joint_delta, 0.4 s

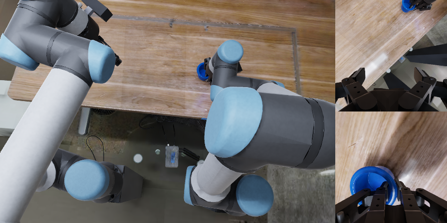R joints -184 -78 133 -155 -84 61, 464 -128 39, 17 8 -98, -89 -41 -19, 10. L joints -195 -112 115 -101 -107 25, 366 218 329, 6 -32 -95, -66 -72 21, 85. Camera -11 17 969, 31 1 -95, 9 -100 1

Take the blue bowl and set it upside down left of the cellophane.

R500478495524500500491 L553531511438380530500
